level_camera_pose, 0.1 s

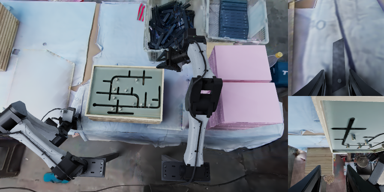R 70 765 396, -76 65 3, -3 1 -100, 35. L -418 992 176, 12 68 72, 98 5 -21, 33. Camera 1006, -1 96 28, 100 1 0
R518691349424565503497501400035 L395748294512568572598505479033

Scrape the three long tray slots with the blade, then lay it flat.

R518691349424565503497501400036 L398746291515570570597501477034
